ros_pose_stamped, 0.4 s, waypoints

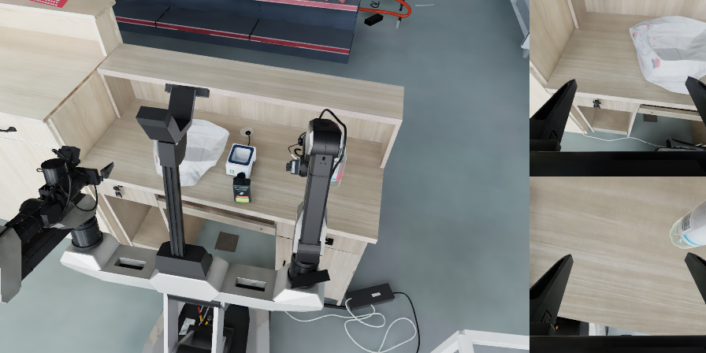R 341 -302 150, 65 8 -76, 11 -99 -1, 106. L 138 346 267, 95 4 -31, 5 -100 3, 106. Camera -519 -312 1112, 63 11 -77, 18 -98 0
right_pose: {position: {x: 0.3410, y: -0.3025, z: 0.1496}, orientation: {x: -0.936, y: -0.048, z: -0.347, w: 0.024}}
right_gripper: {position: 0.1060}
left_pose: {position: {x: 0.1383, y: 0.3458, z: 0.2668}, orientation: {x: -0.809, y: -0.026, z: -0.587, w: 0.003}}
left_gripper: {position: 0.1060}

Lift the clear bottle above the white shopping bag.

right_pose: {position: {x: 0.3475, y: -0.4009, z: 0.1493}, orientation: {x: -0.909, y: 0.081, z: -0.407, w: -0.037}}
